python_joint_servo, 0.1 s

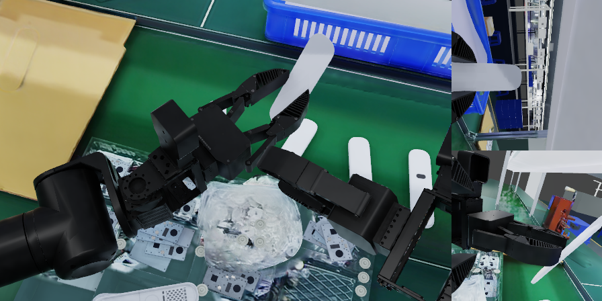R joints -86 -58 98 -129 -147 -2 -5, 425 50 273, 37 90 -24, 23 -34 -91, 72. L joints -37 50 -58 -112 47 -9 17, 555 54 261, 80 -58 14, -58 -81 -6, 35. Camera 145 22 762, 50 15 -85, 29 -96 0
right.servo_j([-1.507, -1.018, 1.715, -2.253, -2.570, -0.035, -0.082])
right.gripper.move(0.072)
left.servo_j([-0.638, 0.879, -1.007, -1.947, 0.813, -0.161, 0.291])
left.gripper.move(0.035)

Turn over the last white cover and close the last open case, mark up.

right.servo_j([-1.532, -1.001, 1.709, -2.216, -2.587, 0.027, -0.085])
right.gripper.move(0.074)
left.servo_j([-0.615, 0.909, -1.038, -1.948, 0.641, -0.197, 0.358])
left.gripper.move(0.025)
